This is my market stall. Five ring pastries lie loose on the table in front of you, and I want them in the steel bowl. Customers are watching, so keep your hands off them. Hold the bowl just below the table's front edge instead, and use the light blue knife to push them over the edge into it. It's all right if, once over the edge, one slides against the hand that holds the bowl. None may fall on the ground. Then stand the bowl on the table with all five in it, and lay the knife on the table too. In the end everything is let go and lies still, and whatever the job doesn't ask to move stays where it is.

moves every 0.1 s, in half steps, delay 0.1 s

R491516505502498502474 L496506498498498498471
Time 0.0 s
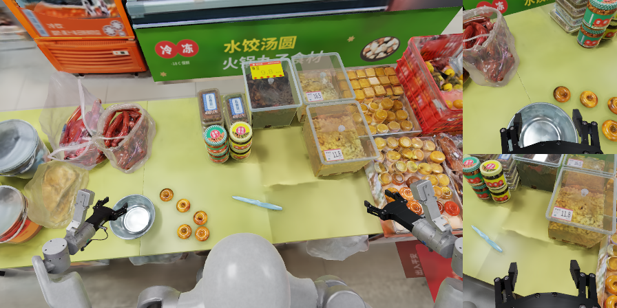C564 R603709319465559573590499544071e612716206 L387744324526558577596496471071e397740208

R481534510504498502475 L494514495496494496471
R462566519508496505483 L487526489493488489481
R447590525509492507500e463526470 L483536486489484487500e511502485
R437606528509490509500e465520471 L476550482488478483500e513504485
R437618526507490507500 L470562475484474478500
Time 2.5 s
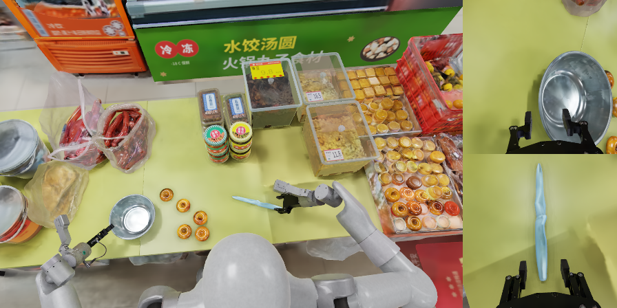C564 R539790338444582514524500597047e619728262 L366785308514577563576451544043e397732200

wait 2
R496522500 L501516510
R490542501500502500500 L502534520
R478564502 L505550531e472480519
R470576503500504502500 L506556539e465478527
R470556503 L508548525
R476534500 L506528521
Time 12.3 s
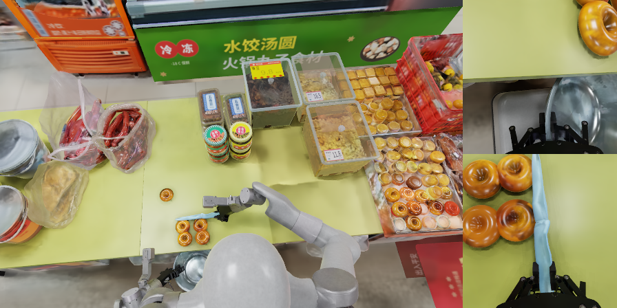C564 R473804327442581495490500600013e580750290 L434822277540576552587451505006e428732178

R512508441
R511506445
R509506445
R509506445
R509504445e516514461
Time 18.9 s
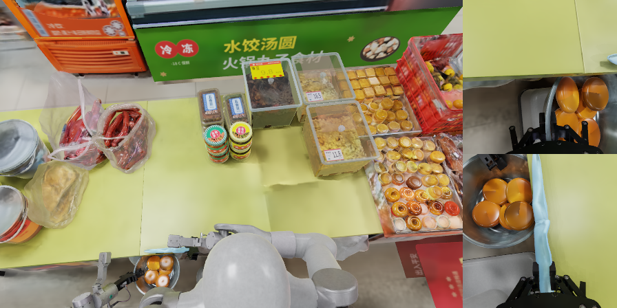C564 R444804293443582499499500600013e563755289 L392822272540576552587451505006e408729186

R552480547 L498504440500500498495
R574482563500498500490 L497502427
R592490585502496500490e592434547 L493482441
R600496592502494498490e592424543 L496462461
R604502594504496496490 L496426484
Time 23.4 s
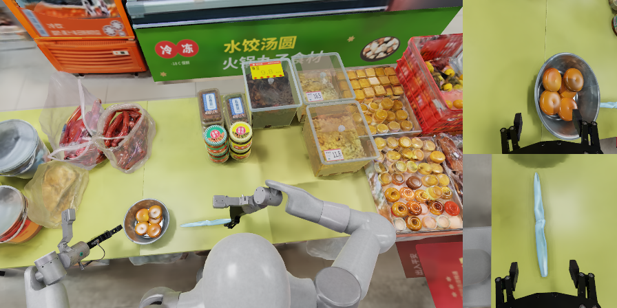C564 R485782323443582495492500600070e598726299 L376776306532574559584449520070e391719198

hold
hold
hold
hold
hold
hold
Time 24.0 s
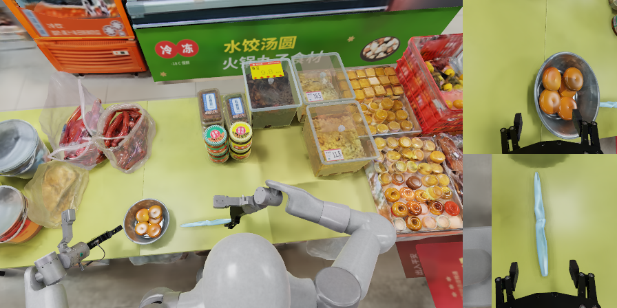C564 R485782322443582495492500600070e598726299 L376776306531575559584449520070e390718198

hold
hold
hold
hold
hold
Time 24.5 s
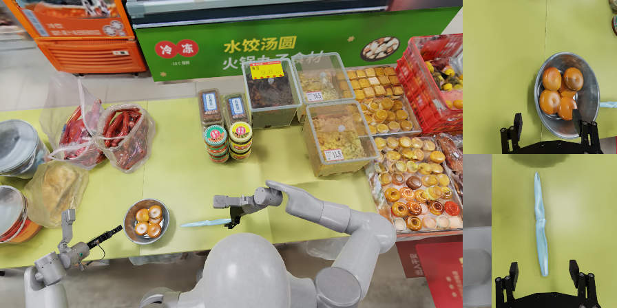C564 R485782322443582495492500600070e598726299 L376776306531575559584449520070e390718198

hold
hold
hold
hold
hold
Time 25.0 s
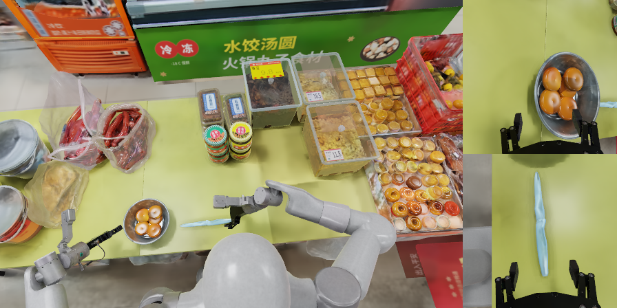C564 R485782322443582495492500600070e598726299 L376776306531575559584449520070e390718198

done
